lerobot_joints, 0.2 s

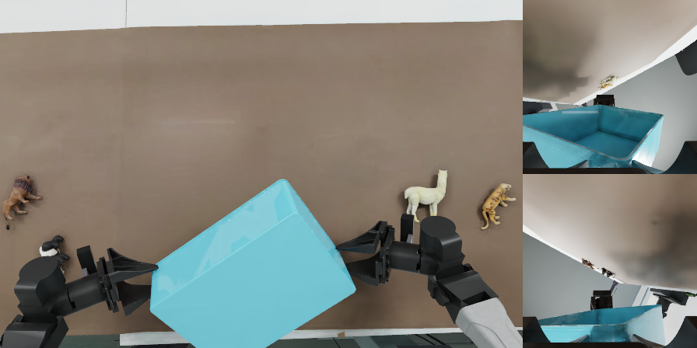R joints 15 101 59 -9 -53 103, 331 -151 148, 15 87 -47, -88 -10 -47, 46. L joints -3 83 48 -15 58 -104, 303 224 195, 29 -87 -40, 87 8 48, 47. Camera 409 8 865, 14 1 -99, -2 -100 -1
{"right_j1.pos": 15.2, "right_j2.pos": 100.6, "right_j3.pos": 58.6, "right_j4.pos": -9.2, "right_j5.pos": -53.3, "right_j6.pos": 102.9, "right_grip.pos": 63, "left_j1.pos": -3.3, "left_j2.pos": 82.9, "left_j3.pos": 48.2, "left_j4.pos": -14.7, "left_j5.pos": 58.3, "left_j6.pos": -103.7, "left_grip.pos": 63}

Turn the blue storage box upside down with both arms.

{"right_j1.pos": 18.5, "right_j2.pos": 100.8, "right_j3.pos": 63.0, "right_j4.pos": -17.9, "right_j5.pos": -55.7, "right_j6.pos": 105.3, "right_grip.pos": 57, "left_j1.pos": -5.9, "left_j2.pos": 89.5, "left_j3.pos": 52.7, "left_j4.pos": -21.4, "left_j5.pos": 56.4, "left_j6.pos": -105.6, "left_grip.pos": 57}
